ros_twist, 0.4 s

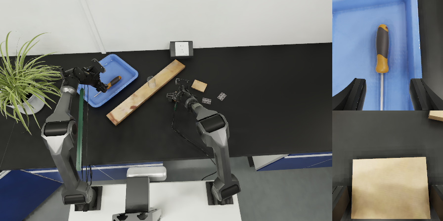R 500 -160 14, 51 -6 -86, -17 -98 -4, 78. L 545 261 130, 48 -24 -84, -71 -67 -22, 46. Camera -83 -50 968, 47 -2 -88, -4 -100 0

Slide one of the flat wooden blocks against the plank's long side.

right_twist: {linear: {x: -0.031, y: 0.092, z: 0.002}, angular: {x: 0.00, y: 0.01, z: 0.58}}
right_gripper: {position: 0.067}
left_twist: {linear: {x: 0.000, y: 0.000, z: 0.001}, angular: {x: 0.00, y: -0.01, z: -0.01}}
left_gripper: {position: 0.046}
